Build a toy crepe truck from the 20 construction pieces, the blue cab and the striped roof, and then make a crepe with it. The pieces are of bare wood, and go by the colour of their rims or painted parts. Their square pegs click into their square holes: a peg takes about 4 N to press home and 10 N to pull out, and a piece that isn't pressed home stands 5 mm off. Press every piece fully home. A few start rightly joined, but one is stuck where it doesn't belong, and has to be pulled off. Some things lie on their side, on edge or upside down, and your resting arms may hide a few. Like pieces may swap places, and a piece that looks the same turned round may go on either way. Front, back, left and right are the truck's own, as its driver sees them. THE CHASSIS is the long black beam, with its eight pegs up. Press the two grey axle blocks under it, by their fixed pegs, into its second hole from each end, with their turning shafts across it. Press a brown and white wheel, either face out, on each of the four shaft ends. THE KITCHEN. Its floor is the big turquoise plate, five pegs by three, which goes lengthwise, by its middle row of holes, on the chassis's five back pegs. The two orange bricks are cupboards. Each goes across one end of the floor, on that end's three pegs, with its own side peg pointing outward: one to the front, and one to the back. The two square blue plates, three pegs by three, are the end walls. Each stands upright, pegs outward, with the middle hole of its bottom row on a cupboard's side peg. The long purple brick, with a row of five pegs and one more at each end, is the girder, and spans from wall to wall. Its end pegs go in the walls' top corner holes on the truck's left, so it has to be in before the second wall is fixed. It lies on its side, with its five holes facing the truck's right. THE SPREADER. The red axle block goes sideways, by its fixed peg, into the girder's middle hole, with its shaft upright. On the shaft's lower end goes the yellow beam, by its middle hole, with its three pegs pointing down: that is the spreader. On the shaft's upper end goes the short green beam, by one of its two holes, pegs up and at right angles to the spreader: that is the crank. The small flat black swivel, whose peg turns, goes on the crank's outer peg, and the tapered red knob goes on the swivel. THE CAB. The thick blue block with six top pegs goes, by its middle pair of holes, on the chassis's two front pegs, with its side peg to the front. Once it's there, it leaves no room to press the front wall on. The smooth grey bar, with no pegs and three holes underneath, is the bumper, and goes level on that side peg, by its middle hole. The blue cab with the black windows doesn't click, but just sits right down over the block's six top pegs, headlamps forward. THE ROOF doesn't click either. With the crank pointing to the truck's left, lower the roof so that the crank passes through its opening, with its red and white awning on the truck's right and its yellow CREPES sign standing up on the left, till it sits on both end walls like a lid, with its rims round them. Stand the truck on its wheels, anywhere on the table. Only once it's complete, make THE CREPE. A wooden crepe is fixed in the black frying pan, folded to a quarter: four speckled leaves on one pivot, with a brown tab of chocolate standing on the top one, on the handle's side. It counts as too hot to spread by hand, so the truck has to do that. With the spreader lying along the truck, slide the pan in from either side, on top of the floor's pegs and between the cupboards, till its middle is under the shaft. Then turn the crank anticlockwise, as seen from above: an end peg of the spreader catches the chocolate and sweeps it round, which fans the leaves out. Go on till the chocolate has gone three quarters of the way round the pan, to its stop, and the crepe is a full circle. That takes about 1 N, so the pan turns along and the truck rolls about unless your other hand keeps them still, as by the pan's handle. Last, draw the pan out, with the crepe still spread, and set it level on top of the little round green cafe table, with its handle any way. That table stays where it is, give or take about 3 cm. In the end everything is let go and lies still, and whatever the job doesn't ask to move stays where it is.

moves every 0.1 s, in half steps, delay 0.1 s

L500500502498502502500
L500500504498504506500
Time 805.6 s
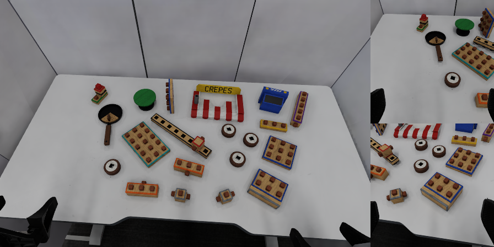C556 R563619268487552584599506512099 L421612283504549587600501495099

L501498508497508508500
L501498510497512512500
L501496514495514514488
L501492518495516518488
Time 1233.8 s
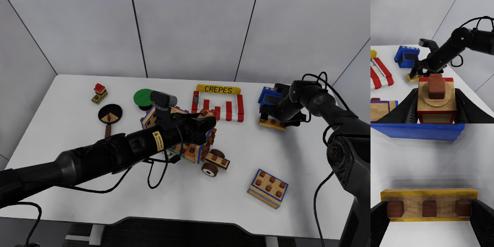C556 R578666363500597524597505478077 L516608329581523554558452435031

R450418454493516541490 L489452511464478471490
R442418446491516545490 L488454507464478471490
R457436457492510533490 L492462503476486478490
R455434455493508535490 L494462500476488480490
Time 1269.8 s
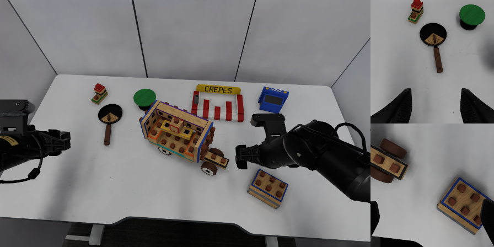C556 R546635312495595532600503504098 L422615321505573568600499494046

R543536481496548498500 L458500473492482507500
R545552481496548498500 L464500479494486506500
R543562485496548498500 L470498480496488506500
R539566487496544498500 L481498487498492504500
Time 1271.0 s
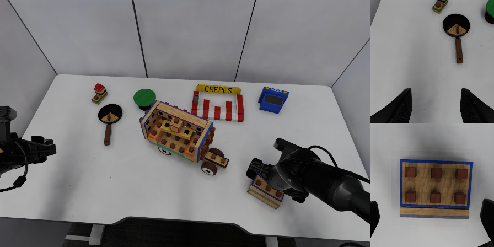C556 R560656303514597522587498452098 L413615315494576564600504506046

R510524503500504500500
R508522503
R508522501500504500500
R508522501
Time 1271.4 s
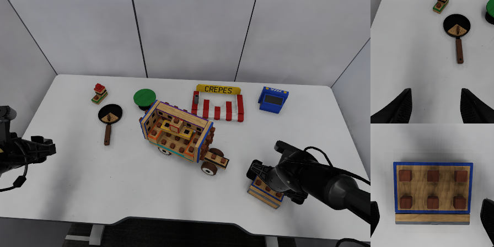C556 R561659303515597521586498450098 L413615315493576564600504506046

R506518502
R506512502
R504508502
R504506502
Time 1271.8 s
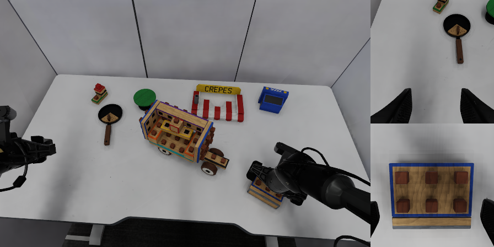C556 R562661303515597521586498449098 L413615315493576564600504506046

R504506502
R504506502
R504504500
hold
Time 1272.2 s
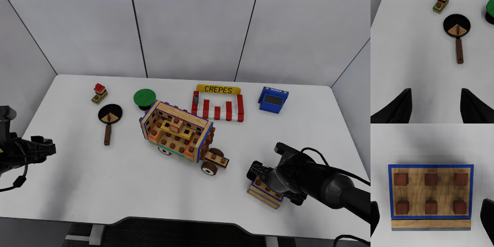C556 R562661304515597521586498449098 L413615315493576564600504506046

hold
hold
hold
R502518506500502498500
R505534510
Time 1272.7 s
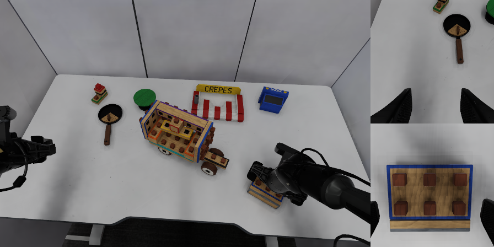C556 R562662304515597521586498449098 L413615315493576564600504506046

R507540510
R505532508
R505526508
R503522508
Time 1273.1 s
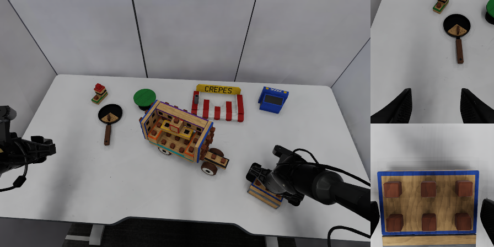C556 R563667305516596521585497448098 L413615315493576564600504506046

R502520506
R502518506
R502518504
R502516504
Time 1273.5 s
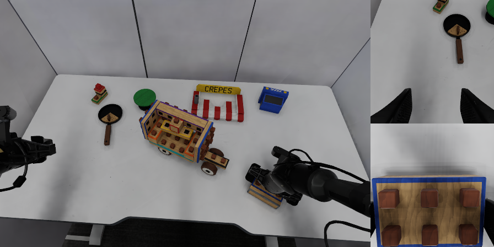C556 R564671306516596521585497448098 L413615315493576564600504506046

R502514502
R502510502
R502506500502500500460
R500502500502500500460
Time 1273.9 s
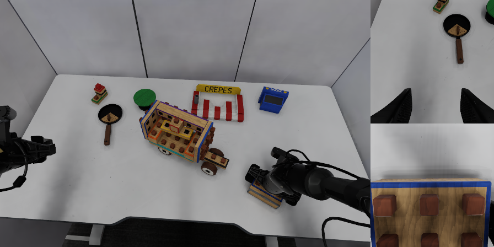C556 R564673306516596521585497448097 L413615315493576564600504506046

R500502500500500500460
R498502500500498500460
R498502500500498500460
hold
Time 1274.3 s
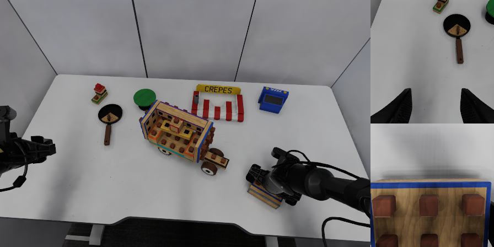C556 R564673306516596522585497447095 L413615315493576564600504506046

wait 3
R498492500
R498482502
R496468502500494498490
R494456504500494498490
R489446511502488500490
R483442513502484500490
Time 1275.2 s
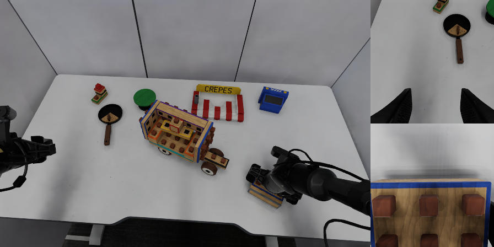C556 R564670307516596522587497450095 L413615315493576564600504506046

R475444516502474500490
R469446516502468500490
R463444517502462500490
R457442517502456500490
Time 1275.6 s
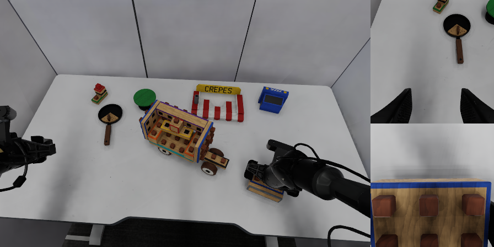C556 R560664309513596524593497464095 L413615315493576564600504506046

R455442517500454502490
R453446518500452502490
R453452518500452502490
R453458518502452502490
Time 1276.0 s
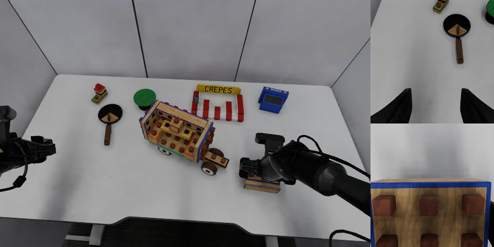C556 R554658312506596526599497489095 L413615315493576564600504506046

R453460518502452502490
R451462518502452502490
R451464518502452502490
R451466516500452502490
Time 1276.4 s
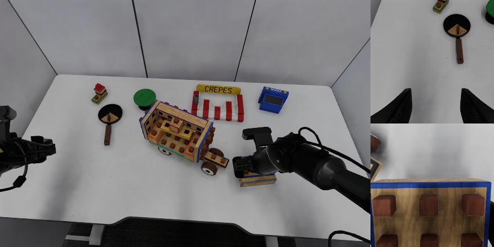C556 R547654315499596527599496516095 L413615315493576564600504506046

R451468516498452502490
R451468516498450500490
R449468514498450502490
R449468514500450502490
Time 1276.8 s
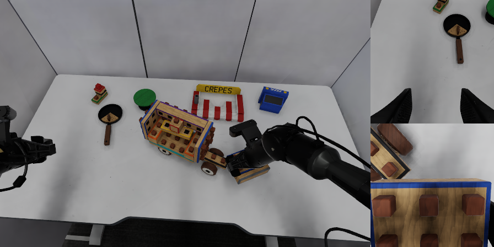C556 R540651318492596525591496542095 L413615315493576564600504506046

R449470512500450502490
R449474514500450502490
R449480514500450502490
R449484514498450502490
